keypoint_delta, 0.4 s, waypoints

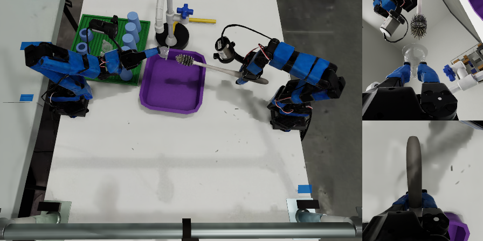R 188 586 333, -16 98 11, -16 8 -98, 10. L -61 513 381, 95 -13 29, -10 75 65, 8. Camera 672, 2 94 33, 100 -2 0

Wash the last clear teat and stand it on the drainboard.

R499499500495500493498499512 L500500500501494494499507505
